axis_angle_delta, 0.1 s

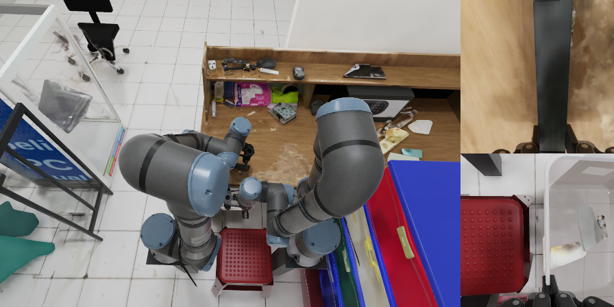R 176 -34 -53, 10 1 -100, 100 0 10, 3. L 367 70 34, 5 23 -97, -98 22 0, 27. Camera -191 44 1034, 52 -1 -86, 2 -100 2

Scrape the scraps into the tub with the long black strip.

right position: 0.0 0.0 0.0; gripper: 0.0
left position: 1.3 -0.6 -0.4; rotation: 0.05 0.41 -0.91 0.8; gripper: 0.0
